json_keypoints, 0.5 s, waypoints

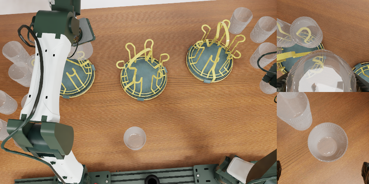R 293 -470 167, 50 -36 -79, -60 -80 -2, 93. L 445 219 267, 46 14 -88, 30 -95 0, 69. Camera 15 32 903, 34 0 -94, -6 -100 -2
{"right": {"points": [233.6, -426.9, 261.6, 327.5, -424.7, 168.0, 259.5, -514.8, 165.8]}, "left": {"points": [390.6, 202.0, 372.0, 458.6, 177.0, 266.5, 431.9, 261.8, 266.6]}}

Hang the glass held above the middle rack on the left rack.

{"right": {"points": [230.9, -428.2, 242.1, 319.8, -425.8, 143.7, 250.8, -515.4, 144.2]}, "left": {"points": [379.7, 203.8, 383.3, 444.4, 200.0, 279.6, 429.7, 245.5, 279.7]}}
